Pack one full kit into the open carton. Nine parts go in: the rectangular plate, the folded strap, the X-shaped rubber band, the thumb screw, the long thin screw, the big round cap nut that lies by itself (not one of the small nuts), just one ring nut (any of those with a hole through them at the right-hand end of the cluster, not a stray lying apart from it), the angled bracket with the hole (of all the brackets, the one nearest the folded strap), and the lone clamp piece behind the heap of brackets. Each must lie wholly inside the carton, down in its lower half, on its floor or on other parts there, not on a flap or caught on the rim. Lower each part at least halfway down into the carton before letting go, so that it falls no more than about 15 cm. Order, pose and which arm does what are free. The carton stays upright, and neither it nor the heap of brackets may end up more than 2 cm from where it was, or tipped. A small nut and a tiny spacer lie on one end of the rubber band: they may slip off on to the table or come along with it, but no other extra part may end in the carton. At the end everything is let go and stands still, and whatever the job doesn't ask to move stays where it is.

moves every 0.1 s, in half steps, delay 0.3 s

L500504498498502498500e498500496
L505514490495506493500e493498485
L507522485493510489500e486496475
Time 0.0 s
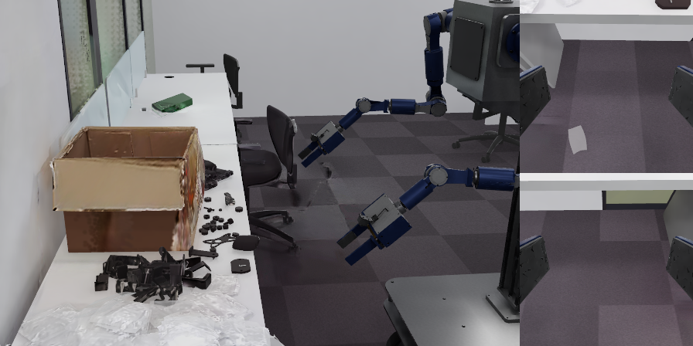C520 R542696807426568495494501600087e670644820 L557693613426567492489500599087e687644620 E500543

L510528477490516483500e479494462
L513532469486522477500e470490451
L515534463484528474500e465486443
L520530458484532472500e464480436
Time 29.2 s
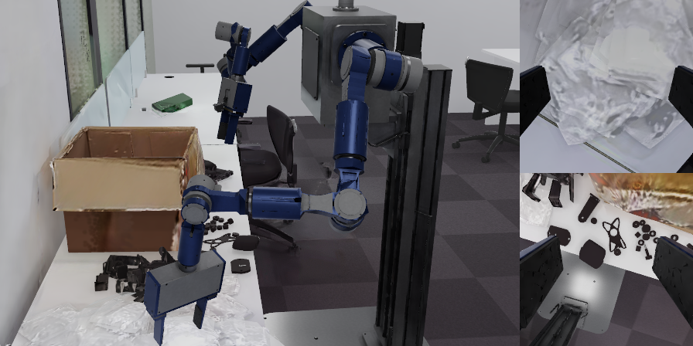C520 R479639689480597484464508593066e481608756 L459692521483597519578501563087e543618513 E500543

hold
hold
hold
R499508494e502504500
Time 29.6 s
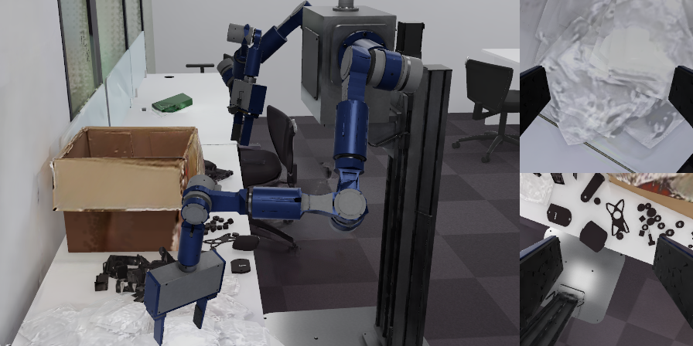C520 R486641691482597484460508591066e482609756 L459692521483597519578501563087e543618513 E500543

R492528481498498498500e513516506
R484556466495498493500e526534515
R476586461493498493500e541546525
R468612466494496497500e553552532
R464634480498494502500e561554533
R466650496503490506500e565552533
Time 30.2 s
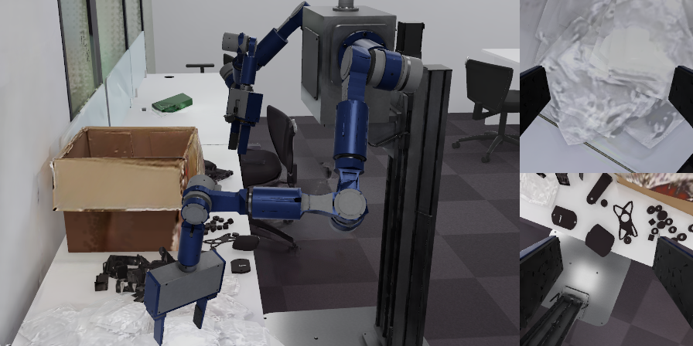C520 R484649685485597481459512590066e486614757 L459692521483597519578501563087e543618513 E500543

R474658515507486509500e567546534
R486652531511482511500e565538533
R498632538511482509500e557530529
R504600535509484507500e544522521
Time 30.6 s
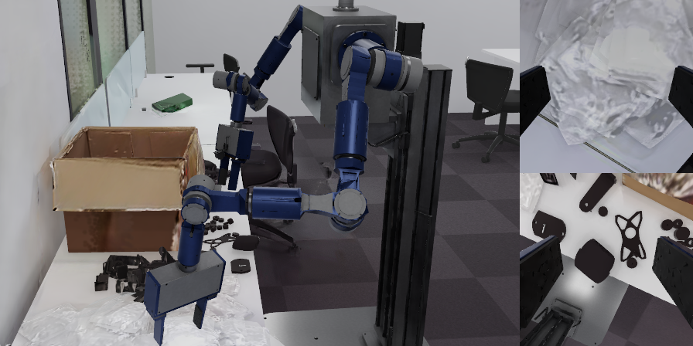C520 R476677681483596479453511587066e498624764 L459692521483597519578501563087e543618513 E500543

R505562525508490505500e527512513
R505524511e511504505
R502504500
hold
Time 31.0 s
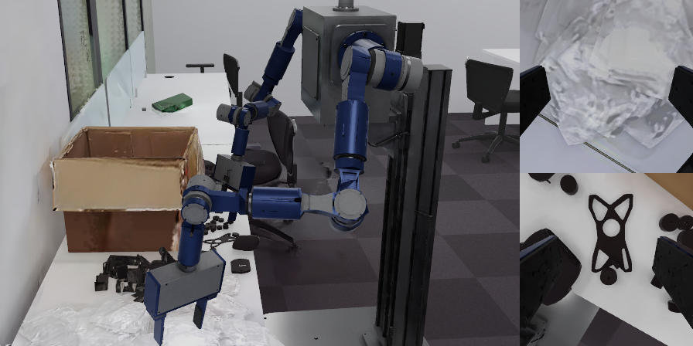C520 R475702688480597484442501582066e509630769 L459692521483597519578501563087e543618513 E500543

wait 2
R496512498500500500505
R492524497500500500505
R491526495
R492520495
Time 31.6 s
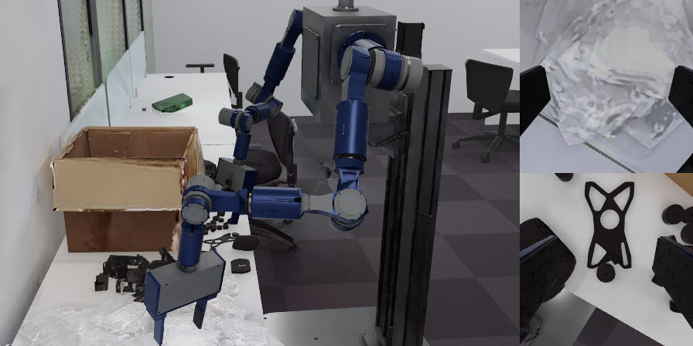C520 R475704689479597485441500581067e510631770 L459692521483597519578501563087e543618513 E500543

R492522495498498500500
R492526495
R492526495
R494518495
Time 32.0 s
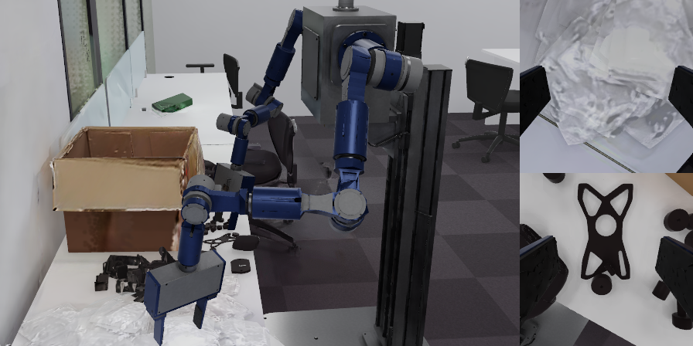C520 R473709689479597485441500581070e510631769 L459692521483597519578501563087e543618513 E500543

R494520495
R494526495
R494524495
R496520496
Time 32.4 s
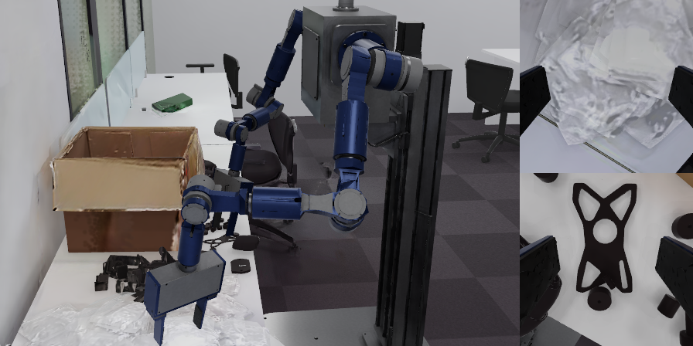C520 R472713688479597484441500580070e511632767 L459692521483597519578501563087e543618513 E500543

R496516496
R496516498
R498508500500500502493
R500502500500500500493
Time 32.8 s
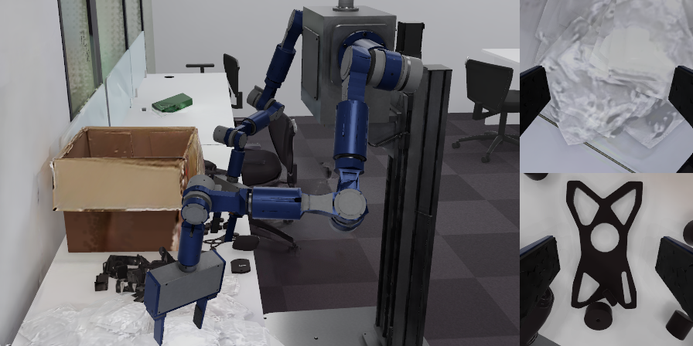C520 R471718687479597484441500580070e511632766 L459692521483597519578501563087e543618513 E500543

R500500500500500500487
R500500498500500500487
R500502500500500500487
R500502500500500500487
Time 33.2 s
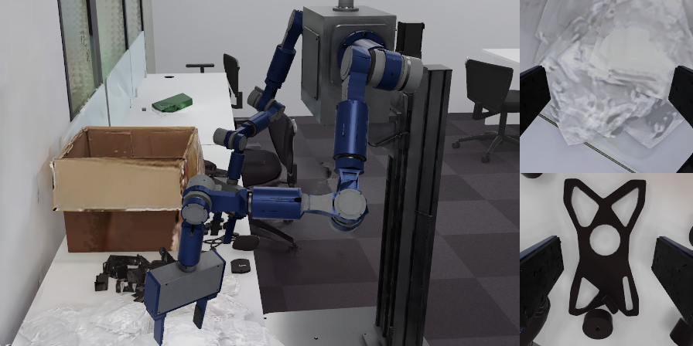C520 R470719687479596484440500580061e512633765 L459692521483597519578501563087e543618513 E500543

R500500500500500500487
R500500500500500500493
R500500500500500500493
R502496500500500500493
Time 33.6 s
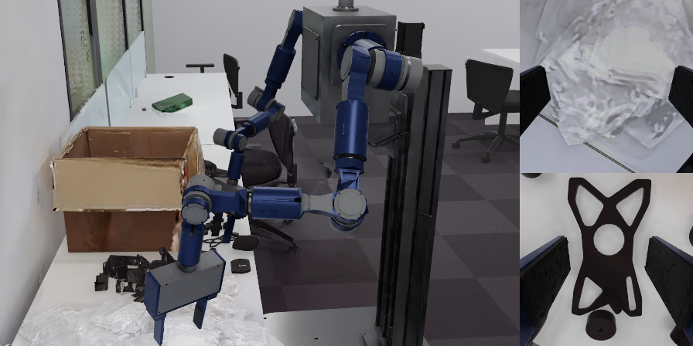C520 R470719687479596484440500580054e512633765 L459692521483597519578501563087e543618513 E500543

R502492500
R502488502
R504488502
R504486504
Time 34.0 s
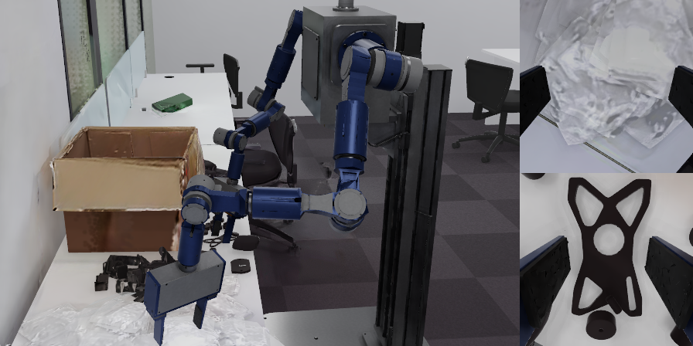C520 R470719686479596484440500580054e512633765 L459692521483597519578501563087e543618513 E500543

R504482504
R506478505
R506474505
R506472505
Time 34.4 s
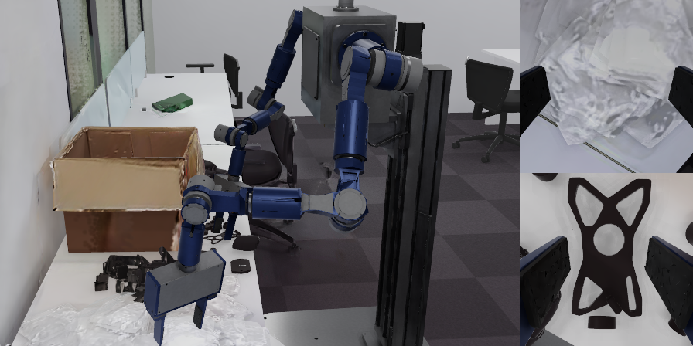C520 R472716686479596484440501580054e512632766 L459692521483597519578501563087e543618513 E500543

R504478504
R502492502
hold
hold
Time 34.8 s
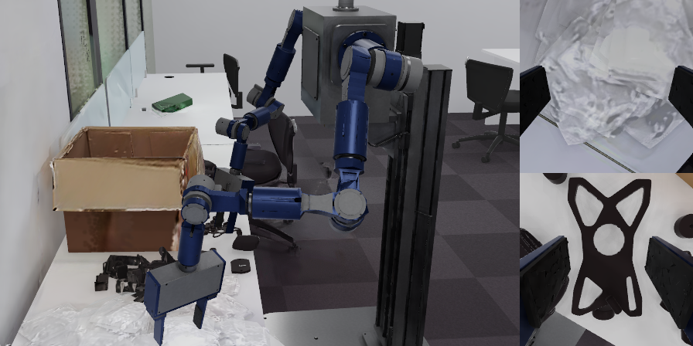C520 R473711687479596484440501580054e511632768 L459692521483597519578501563087e543618513 E500543

hold
R500492498e496498500
R503470488497502494490e486494496
R508442479493504489490e475488493
R515412472492504485490e465482492
